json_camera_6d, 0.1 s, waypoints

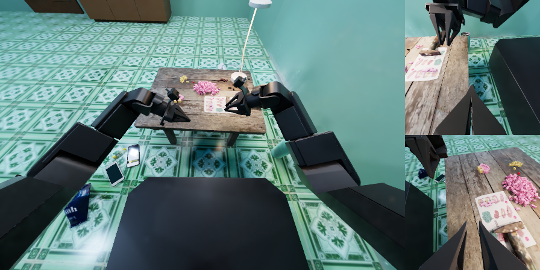R 110 -120 494, -76 11 64, 29 -82 49, 22. L -60 -60 453, 85 35 39, -12 86 -50, 0. Base. Camera 439, 1 -50 -86
{"right": {"position": [0.110, -0.120, 0.494], "rotation": [-0.583, -0.557, -0.592, 0.292, -0.823, 0.488], "gripper": 0.022}, "left": {"position": [-0.060, -0.060, 0.453], "rotation": [0.509, -0.383, -0.771, -0.118, 0.856, -0.503], "gripper": 0.000}, "base": [0.000, 0.000, 0.000]}

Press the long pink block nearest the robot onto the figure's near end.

{"right": {"position": [0.109, -0.120, 0.494], "rotation": [-0.573, -0.567, -0.593, 0.304, -0.818, 0.488], "gripper": 0.023}, "left": {"position": [-0.061, -0.059, 0.453], "rotation": [0.508, -0.384, -0.771, -0.117, 0.856, -0.504], "gripper": 0.000}, "base": [0.009, 0.000, 0.000]}
